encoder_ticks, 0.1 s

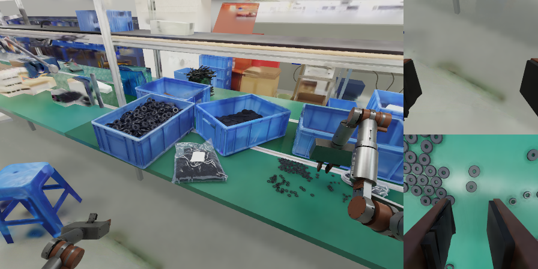R joints -42 75 124 -70 -14 107 -8, 774 -521 70, 18 -6 -98, -34 -94 0, 24. L joints -81 -90 91 -99 14 44 -21, 665 461 -161, 74 1 -67, 2 -100 0, 72. Torso joints 387. Base. Camera 144 2 633, 85 0 -53, 0 -100 0
1571,2905,3459,1251,1885,3262,1956,24,1122,1021,3085,917,2205,2553,1813,72,387,0,0,2048

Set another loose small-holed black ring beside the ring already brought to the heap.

1574,2910,3453,1206,1879,3306,1951,22,1122,1021,3085,917,2205,2553,1813,72,387,0,0,2048
